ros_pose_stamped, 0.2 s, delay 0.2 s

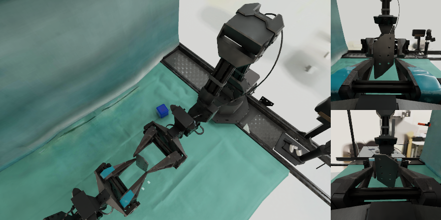R 0 -44 183, -1 98 18, 100 0 2, 56. L 2 -21 161, 0 -98 21, -100 0 0, 46. Camera -119 -17 689, 34 -31 -89, -68 -74 0
right_pose: {position: {x: -0.0005, y: -0.0439, z: 0.1831}, orientation: {x: -0.446, y: -0.457, z: -0.547, w: 0.541}}
right_gripper: {position: 0.0557}
left_pose: {position: {x: 0.0023, y: -0.0214, z: 0.1613}, orientation: {x: 0.444, y: -0.444, z: 0.550, w: 0.550}}
left_gripper: {position: 0.0460}

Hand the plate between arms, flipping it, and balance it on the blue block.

right_pose: {position: {x: 0.0004, y: -0.0415, z: 0.1840}, orientation: {x: -0.447, y: -0.457, z: -0.547, w: 0.540}}
right_gripper: {position: 0.0542}
left_pose: {position: {x: 0.0023, y: -0.0214, z: 0.1613}, orientation: {x: 0.444, y: -0.445, z: 0.550, w: 0.550}}
left_gripper: {position: 0.0350}
